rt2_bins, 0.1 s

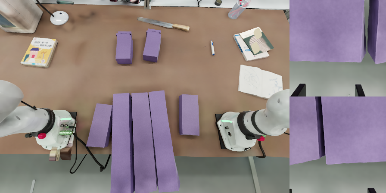R -359 -72 93, 3 -6 -100, 5 -100 6, 88. L -380 116 90, 4 -13 -99, 8 -99 14, 62. Camera -29 15 695, 28 -1 -96, 1 -100 1

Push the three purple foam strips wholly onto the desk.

0 127 126 122 128 128 128 0 126 127 122 128 128 129 76
